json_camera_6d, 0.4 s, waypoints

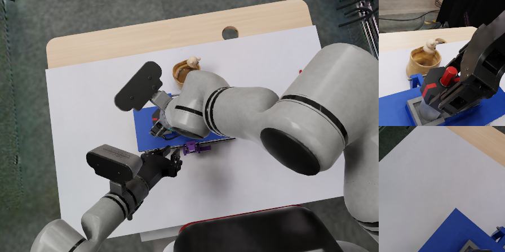R -56 -15 805, -20 2 98, 63 -77 15, 55. L -42 62 810, 46 -42 79, 89 27 -37, 20. Camera 984, 0 -18 -98
{"right": {"position": [-0.056, -0.015, 0.805], "rotation": [-0.753, -0.643, -0.140, 0.626, -0.766, 0.149], "gripper": 0.055}, "left": {"position": [-0.042, 0.062, 0.810], "rotation": [0.059, -0.867, -0.495, 0.889, 0.271, -0.370], "gripper": 0.020}}

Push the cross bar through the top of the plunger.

{"right": {"position": [-0.043, -0.019, 0.765], "rotation": [-0.753, -0.643, -0.141, 0.626, -0.766, 0.148], "gripper": 0.054}, "left": {"position": [-0.042, 0.062, 0.810], "rotation": [0.058, -0.867, -0.495, 0.889, 0.271, -0.370], "gripper": 0.020}}
